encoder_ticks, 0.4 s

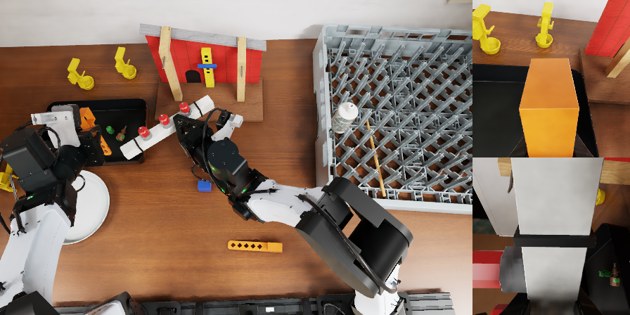R joints 47 117 59 53 8 87, 404 140 162, 78 62 -10, -5 -11 -99, 24. L joints 23 80 42 5 24 6, 391 331 161, 85 -10 -51, -2 -99 15, 20. Camera 70 27 792, 36 -1 -93, -4 -100 0
2579,3383,2716,2651,2144,3042,24,2306,2959,2522,2099,2317,2113,20

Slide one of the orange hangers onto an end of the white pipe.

2637,3470,2836,2655,2474,3100,12,2279,3126,2450,2506,2403,2045,8
